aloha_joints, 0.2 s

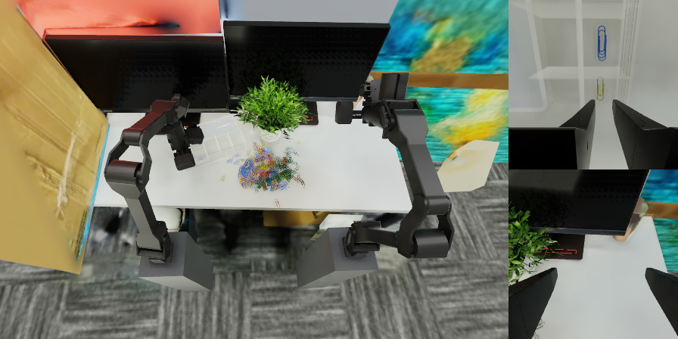R joints 0 71 73 -44 1 -1, 355 -312 273, 75 -1 -67, 0 -100 2, 86. L joints -8 108 77 -60 0 62, 333 261 54, -2 1 -100, -95 -32 2, 17. Camera -172 34 890, 47 -3 -88, -3 -100 2
[-0.148, 1.886, 1.348, -1.055, -0.005, 1.090, 0.19, 0.000, 1.239, 1.267, -0.759, 0.012, -0.013, 1.00]

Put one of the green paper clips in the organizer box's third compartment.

[-0.149, 1.870, 1.379, -1.099, -0.006, 1.089, 0.19, 0.000, 1.239, 1.267, -0.759, 0.012, -0.013, 1.00]
